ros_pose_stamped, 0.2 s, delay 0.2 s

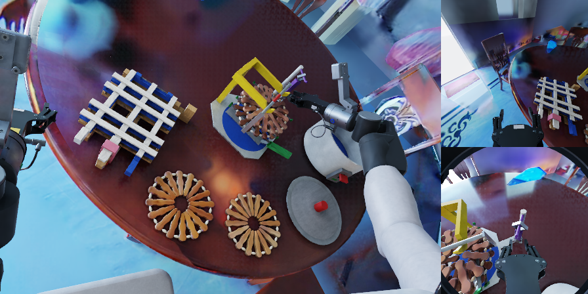R 613 -519 103, 77 20 -60, 25 -97 0, 33. L 465 219 177, 81 -11 -58, -15 -99 -2, 70. Camera 136 197 697, 38 -51 -77, -22 -86 46
right_pose: {position: {x: 0.6129, y: -0.5191, z: 0.1026}, orientation: {x: -0.889, y: -0.112, z: -0.442, w: 0.055}}
right_gripper: {position: 0.0331}
left_pose: {position: {x: 0.4653, y: 0.2192, z: 0.1771}, orientation: {x: 0.886, y: -0.070, z: 0.458, w: 0.026}}
left_gripper: {position: 0.0704}

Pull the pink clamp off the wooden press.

right_pose: {position: {x: 0.5880, y: -0.5279, z: 0.1243}, orientation: {x: -0.888, y: -0.113, z: -0.442, w: 0.053}}
right_gripper: {position: 0.0338}
